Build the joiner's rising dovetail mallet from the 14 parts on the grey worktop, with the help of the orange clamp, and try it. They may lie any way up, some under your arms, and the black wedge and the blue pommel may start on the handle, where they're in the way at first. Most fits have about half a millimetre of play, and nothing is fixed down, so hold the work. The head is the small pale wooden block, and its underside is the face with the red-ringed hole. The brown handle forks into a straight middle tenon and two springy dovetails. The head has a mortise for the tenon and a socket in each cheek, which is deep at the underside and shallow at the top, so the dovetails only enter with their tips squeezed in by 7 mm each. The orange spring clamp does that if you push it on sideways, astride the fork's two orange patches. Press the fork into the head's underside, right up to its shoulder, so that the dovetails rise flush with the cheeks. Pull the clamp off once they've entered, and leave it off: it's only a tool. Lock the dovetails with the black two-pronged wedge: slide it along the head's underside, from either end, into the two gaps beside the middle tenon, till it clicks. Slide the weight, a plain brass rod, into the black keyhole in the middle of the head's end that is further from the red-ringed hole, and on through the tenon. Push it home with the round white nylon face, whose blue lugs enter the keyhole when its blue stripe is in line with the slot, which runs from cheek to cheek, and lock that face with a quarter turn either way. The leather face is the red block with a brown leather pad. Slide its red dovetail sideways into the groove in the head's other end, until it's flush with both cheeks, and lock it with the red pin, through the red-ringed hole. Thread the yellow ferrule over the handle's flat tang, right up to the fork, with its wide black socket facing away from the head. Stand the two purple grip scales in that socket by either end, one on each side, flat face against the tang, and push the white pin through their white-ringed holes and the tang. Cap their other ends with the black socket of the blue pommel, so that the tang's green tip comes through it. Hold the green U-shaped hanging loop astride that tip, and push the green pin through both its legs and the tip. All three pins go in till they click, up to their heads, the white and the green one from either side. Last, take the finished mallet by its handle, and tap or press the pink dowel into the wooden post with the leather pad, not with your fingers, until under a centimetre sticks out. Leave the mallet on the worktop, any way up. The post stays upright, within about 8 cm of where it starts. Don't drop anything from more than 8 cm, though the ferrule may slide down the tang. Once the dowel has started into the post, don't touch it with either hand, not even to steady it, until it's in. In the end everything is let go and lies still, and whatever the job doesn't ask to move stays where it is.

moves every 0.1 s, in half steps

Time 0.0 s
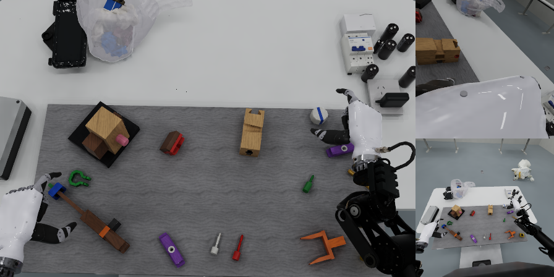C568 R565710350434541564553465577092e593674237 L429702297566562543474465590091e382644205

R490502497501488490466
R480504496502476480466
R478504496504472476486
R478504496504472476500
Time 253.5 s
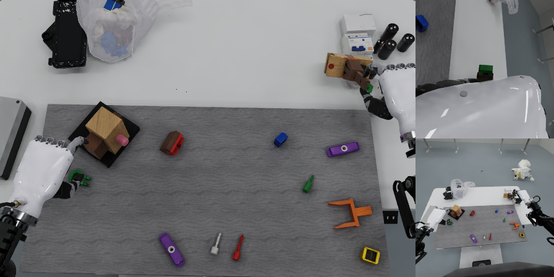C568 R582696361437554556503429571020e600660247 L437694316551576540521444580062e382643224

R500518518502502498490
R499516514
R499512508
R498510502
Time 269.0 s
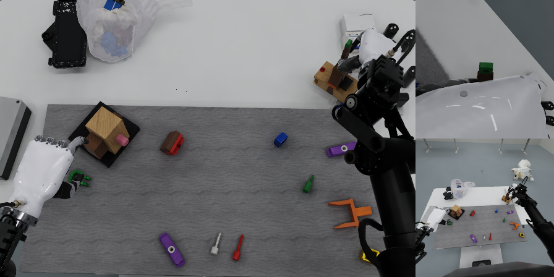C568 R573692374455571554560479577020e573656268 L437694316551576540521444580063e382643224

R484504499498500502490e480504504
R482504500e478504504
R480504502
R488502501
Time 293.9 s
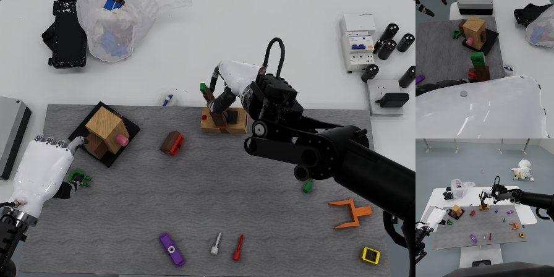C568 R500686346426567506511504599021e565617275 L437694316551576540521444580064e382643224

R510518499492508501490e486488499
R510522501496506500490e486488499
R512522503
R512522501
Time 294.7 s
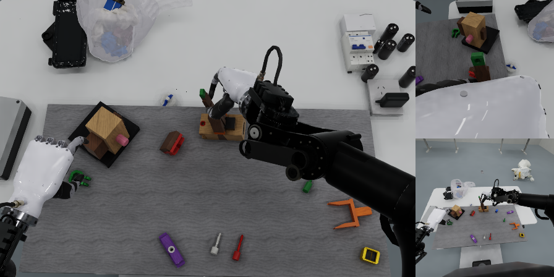C568 R500691345425566506512505599021e562617275 L437694316551576540521444580064e382643224

R512508503
R514508501
R514508501
R514508503
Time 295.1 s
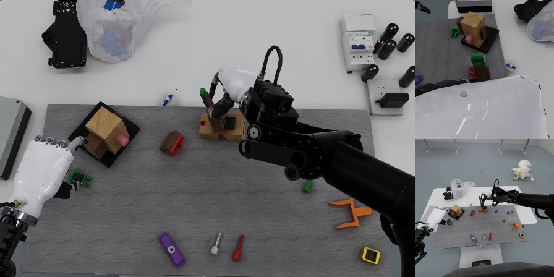C568 R500691345425566506513505599021e562616275 L437694316551576540521444580064e382643224

R510506501
R508506499
R506506499
R504504498
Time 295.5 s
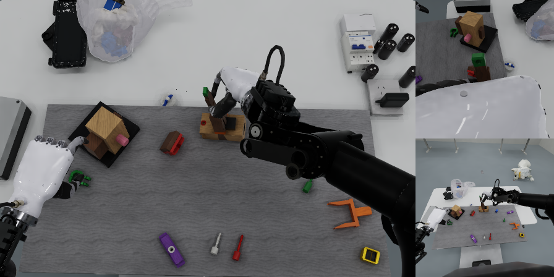C568 R501691346426566507514506599021e562616275 L437694316551576540521444580064e382643224

R502504498
R500504498
R500504498
R500504498
R500504498
hold
R500502498
R500502498
R498504498
R506500501497500506490
R514494505495502513490
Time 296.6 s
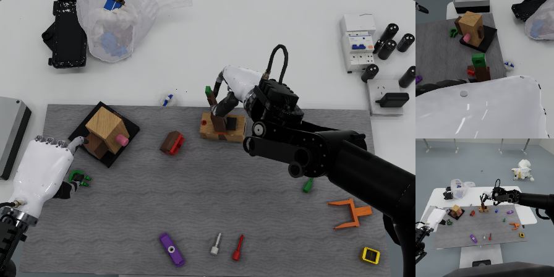C568 R503691346424565507515507599021e563617275 L437694316551576540521444580064e382643224

R512494503497504510490
R509496505499504512490
R507496507497502514490
R509496509497502512490
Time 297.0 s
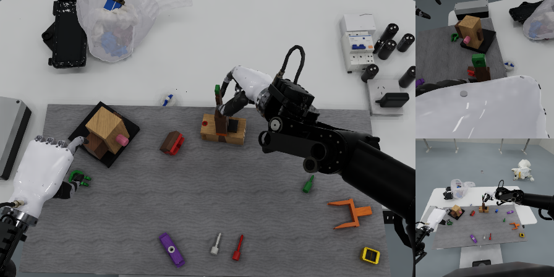C568 R506692347420560506516511598021e567618275 L437694316551576540521444580064e382643224

R509498509499504512490
R509498509499504512490
R511498509499504512490
R507498507499502510490
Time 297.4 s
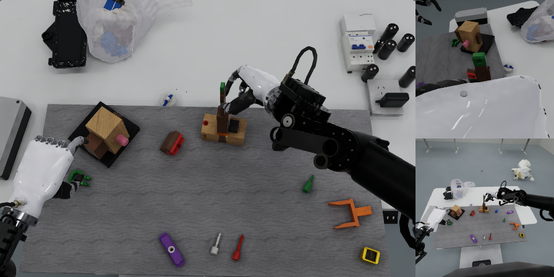C568 R508692348416553507517514598021e570620274 L437694316551576540521444580064e382643224

R503498506
R500498504
hold
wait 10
R500502500502502504490
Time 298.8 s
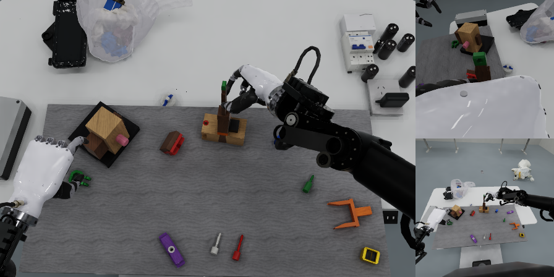C568 R508692348415552508517514597021e571621274 L437694316551576540521444580064e382643224

R500508500505504508490
R500510500503502506490
R500508498498500502516
R500508496498500500517
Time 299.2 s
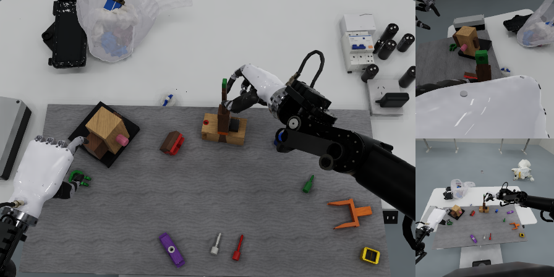C568 R508693349413549510518513597024e572622274 L437694316551576540521444580064e382643224

R499508494498500500513
R498496502
R498492504
R498494504
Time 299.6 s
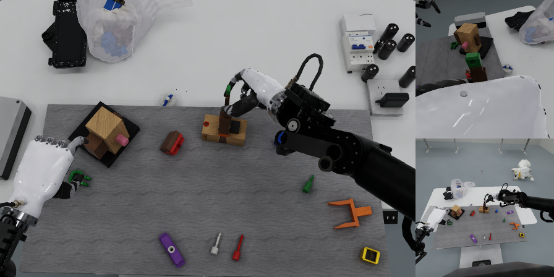C568 R508694348414549509518514597028e572622274 L437694316551576540521444580064e382643224

R498494502
R498496502
hold
hold
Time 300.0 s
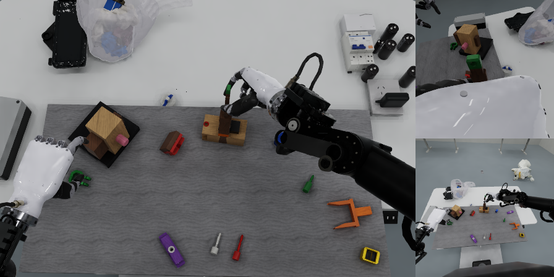C568 R508694348413549510518513597028e572622274 L437694316551576540521444580064e382643225

hold
hold
R514488499 L527492514494500499464
R526476498 L553486527486502499464
R534468499 L570472536488506497484
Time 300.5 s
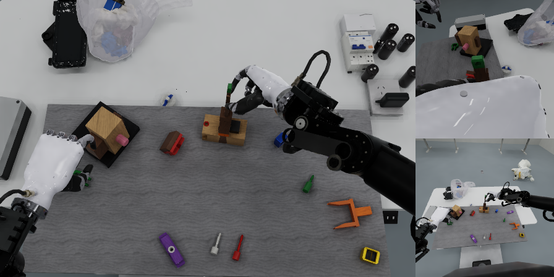C568 R511691348413549510518513597028e575620273 L443694319551579534521450584029e383644228

R524480498 L547474528494504499500
R528484495502500498500 L547476526494504499500
R535482489504498496500 L555480531488504499500
R545476490503498494500 L570470538488504499500
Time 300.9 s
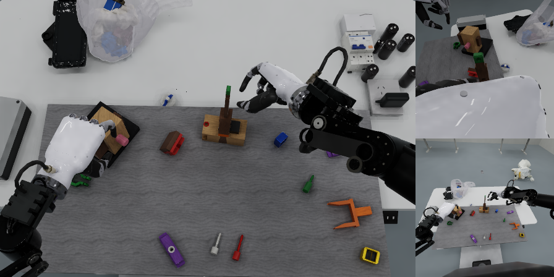C568 R517686347414550510518511598028e580616271 L453691324552582525523458588029e387647236

R530484495 L547476526
R533496487507498493500 L549476526494504499500e527522536
R544506474515494487500 L555480529488502499500e539524549
R553506469517494484500 L571474534486504497500
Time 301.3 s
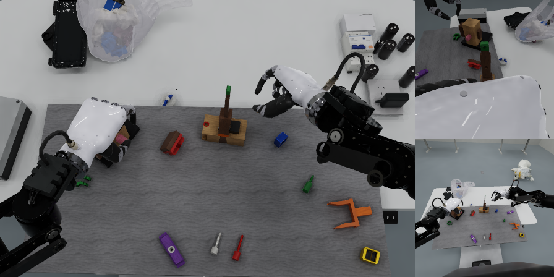C568 R524685344417555512515502599028e586613267 L463688329552584518524466591029e393651245

R534504479509496491500 L550480523492504499500
R530506479509498491500 L549474526494502501500
R538510474515496487500 L557480529488500501500
R545514468515494485500 L573470533488504501500
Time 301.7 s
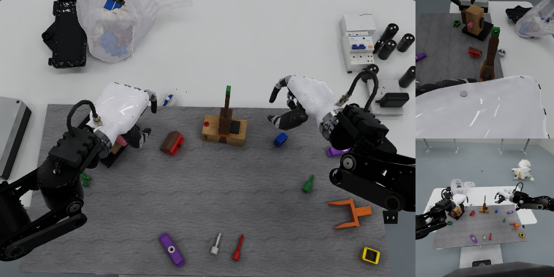C568 R530686340421559514513493599028e590611264 L471685334551585511525473593029e400651254

R530510479509496489500 L550476521494504501500
R526508479509498491500 L550476521494502501500e552508535
R534510475515496487500 L557480527488498501500e568504544
R543514468515496485500 L577476527486500499500
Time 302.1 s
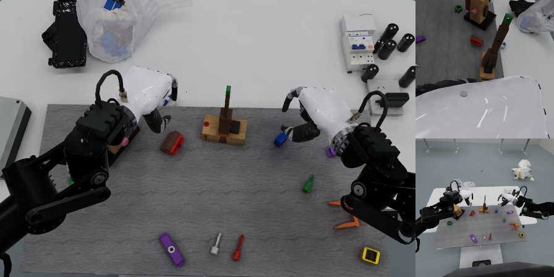C568 R538688334426565518508481598028e594610261 L482681339550586503525482595029e412651264

R528510479509498491500 L554478517492502501500
R528510479509498491500 L552476519492500503500
R536512473515496487500 L559478525488496503500
R543516466515498485500e530512477 L577470525488498503500
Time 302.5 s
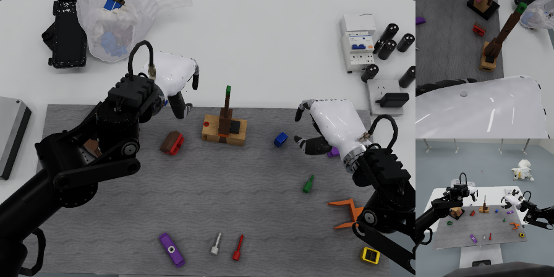C568 R543689331430568522504472596028e597609259 L491678343549587498524489597029e423648271

R528510479509500489500e528516481 L554478515494500503500
R536512475511500489500 L554476515494500503500
R547514462520494482500 L558480521490496503500
R539518466513498485500 L551478513494498501500
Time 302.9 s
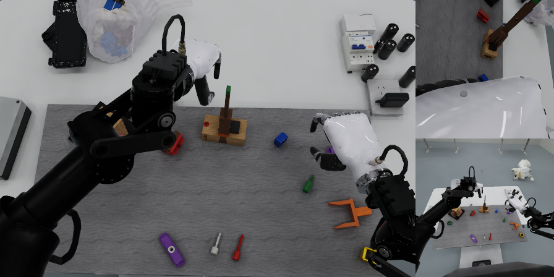C568 R552691325438573530497459591028e602612254 L503674348547588493522497598029e437641276

R535516471509500487500e528522475 L528486501
R535510471515496485500e539532466 L506496499e499478506
R543516470513500487500 Le493478507
R526512479505500493500 L495490509
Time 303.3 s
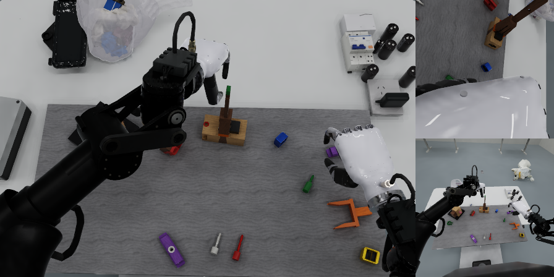C568 R557692320444575536490452587028e607616250 L505674347547588491522498597029e439637277

R520510482503500494500 L498494504
R518508482507500491500e524524474
R521510484505500493500e533536461
R521508486504502496500 Le494480505
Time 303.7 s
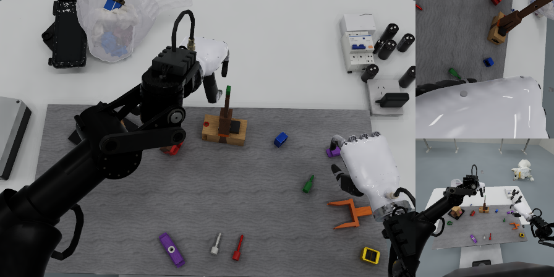C568 R561693317448576539487448584028e612621244 L505674347547588491522498597029e439637277

R515506489504502496500 Le492476505
R511506491504502496500 L495490509
R513508491
R513508489502500498500
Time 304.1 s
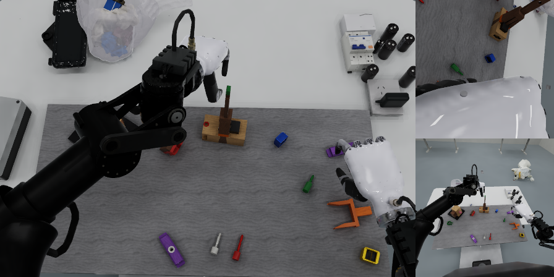C568 R563694315450576541486446583028e615626238 L505673348547588492522497598029e438634278

R509504491504498496500
R509504493e510516479 Le494476505
R508504497e506512483 Le494476505
R504504498 L497490506
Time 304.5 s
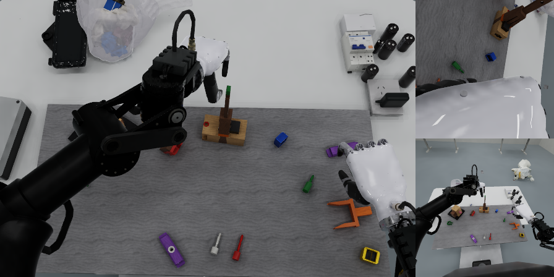C568 R564694315451576542484445582028e616627236 L505673348547588492522497598029e438632278

hold
L500506496
L500504498
hold
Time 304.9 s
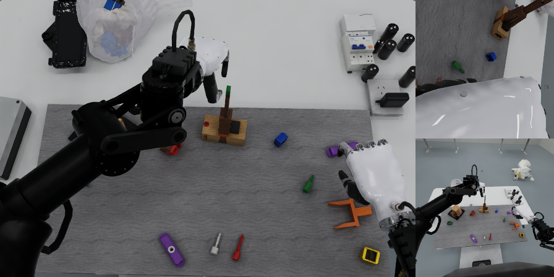C568 R564695314451576541484445582028e616628236 L505673348547588492522497598029e437632278

hold
hold
hold
hold
L506520497
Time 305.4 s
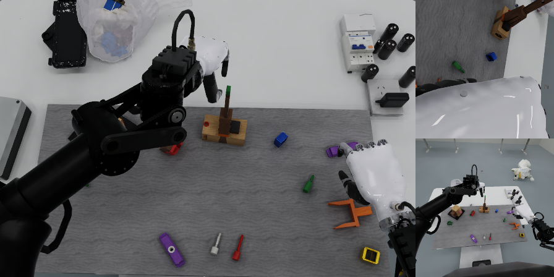C568 R564695314451577541484445582028e616628236 L505674348547588493522497598029e438632278

L510538497
L510540495
L510532495
L510528495e506496501
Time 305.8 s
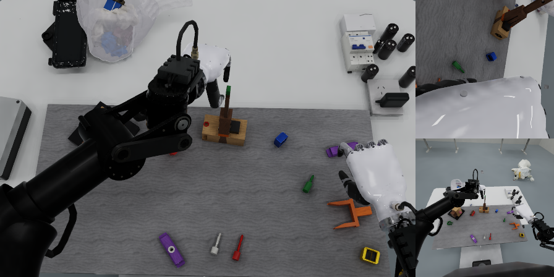C568 R564695314451577541484445582028e616628236 L506679348547588493522497598029e439634278

L507526493e506492501
L506512501
L504510502
L504512498
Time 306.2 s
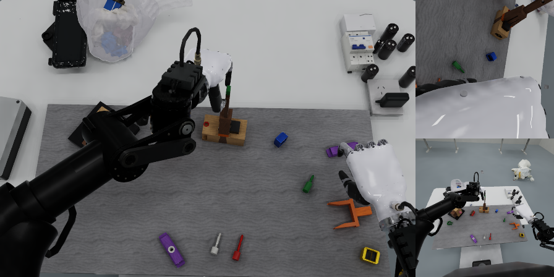C568 R564695314451577541484445582028e616628236 L507683348547588493522497598029e439633278

L506514495
L506514495e506490501
L506514495e506486503
L504502504
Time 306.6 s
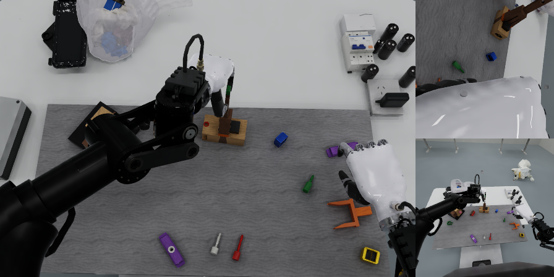C568 R564695314451577541484445582028e616628236 L508686347547588492522497598029e440632278

L500500504500500500472
L502500500500500500472
L504500498500500500485
L504500498500500500485
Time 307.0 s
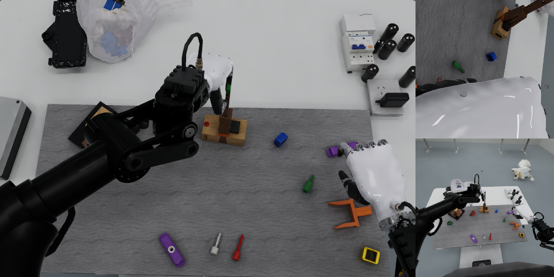C568 R564695314451577541484445582028e616628236 L508686347547588492521497598018e440632278

L502502498500500500485
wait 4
L500490500
L500478500
L485476509506498497490
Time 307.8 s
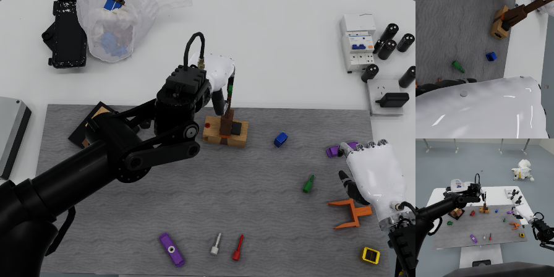C568 R564695314451577541484445582028e616628236 L508684347547588492522497598018e439632278

L468478521514496495490
L452486525517494492490
L448492523517494492490e445492495
L446498525518494494490e449492493
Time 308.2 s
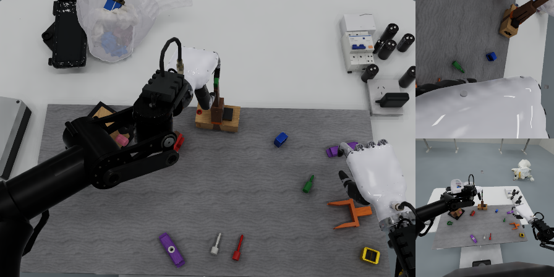C568 R564695314451577541484445582028e616628236 L501682350551586504519485597018e431632278

L448490529520496494490
L452498527517496492490
L458510520512496495490
L465510517510496495490
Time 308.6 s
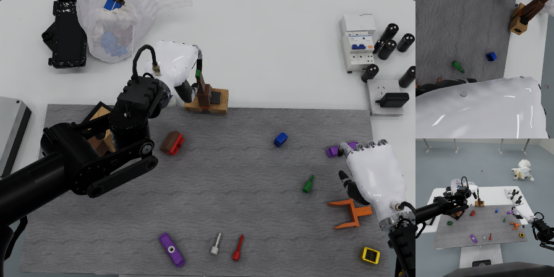C568 R564695314451577541484445582028e616628236 L493682355555582514516473595019e424633276

L481504510506498497490
L483504508504498498490
L485500509506498497490
L481502510506498497490
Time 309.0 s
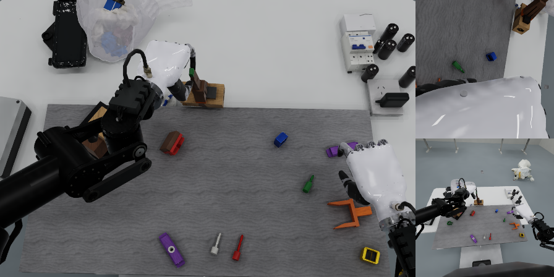C568 R564695314451577541484445582028e616628236 L490683357556581518514469594019e422635275

L485502509506498497490
L487502507
L487502507504500500490
L485500509506498499490
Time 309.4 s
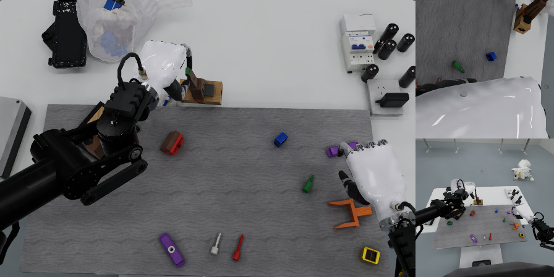C568 R564695314451577541484445582028e616628236 L488684358557579521514466593019e421636274

L485500509
L490500505
L492498505
L496498504
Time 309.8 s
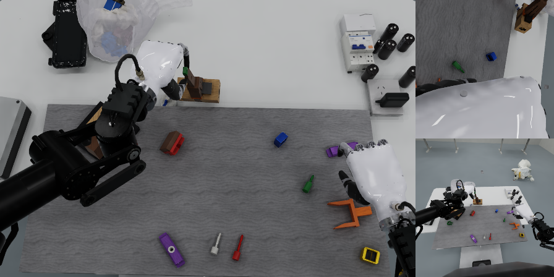C568 R564695314451577541484445582028e616628236 L487684358557579522513465593019e421636274

L496498502
L496498502
L496498502
L496498502
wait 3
L500510500
L500522498502500498490
